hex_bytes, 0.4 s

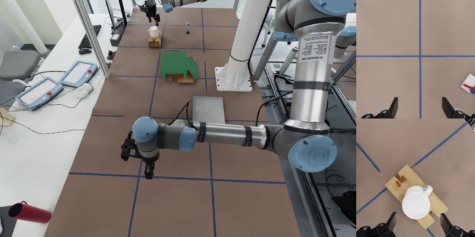R -221 849 1635, 0 100 0, -72 0 69, 88. L -117 780 301, -4 100 2, 6 -1 100, 88. Camera 1013, 0 82 58, 100 1 0

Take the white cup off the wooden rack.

7EF8007FD7F6805818000800800800800800800000
